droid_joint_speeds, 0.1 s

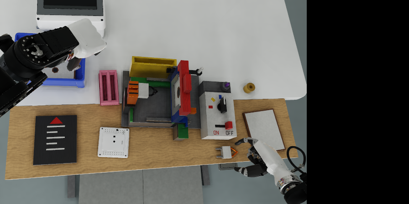R joints -34 -19 59 120 -119 -6 -41, 213 -174 45, 13 85 -50, 99 -14 2, 64, tips -116 102 153, -126 183 162, -106 114 121, -122 112 104, -143 110 95. L joints -79 42 25 -74 103 8 -9, 460 254 145, -14 -7 -99, 68 -73 -4, 48, tips 47 104 187, 50 186 197, 52 125 145, 71 129 131, 93 133 126. Camera 153 203 774, 29 -17 -94, -4 -98 17

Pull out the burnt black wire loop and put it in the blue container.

[0.00, 0.00, 0.00, 0.00, 0.00, 0.00, 0.00, 0.26, 0.000, 0.000, 0.000, 0.000, 0.000, 0.000, 0.000, 0.000, 0.000, 0.000, 0.000, 0.000, 0.000, 0.000, 0.000, -0.10, 0.09, -0.22, -0.55, -0.64, -0.47, 0.53, 0.44, 0.000, 0.000, 0.000, 0.000, 0.000, 0.000, 0.000, 0.000, 0.000, 0.000, 0.000, 0.000, 0.000, 0.000, 0.000]
